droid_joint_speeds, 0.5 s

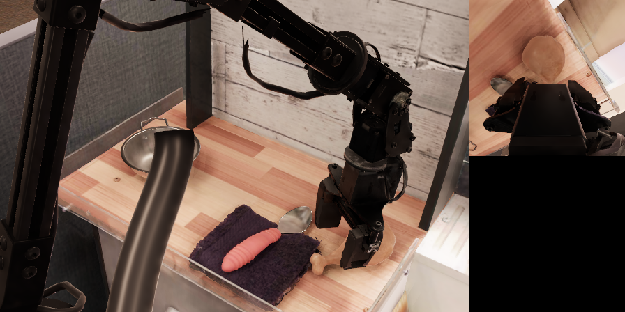R joints -18 21 19 2 58 16, 295 -90 41, -10 7 -99, -58 -81 0, 51. Camera -101 -259 453, 64 48 -60, 61 -80 0

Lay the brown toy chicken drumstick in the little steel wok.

[-0.01, 0.06, 0.03, 0.01, -0.11, 0.00, 0.11]
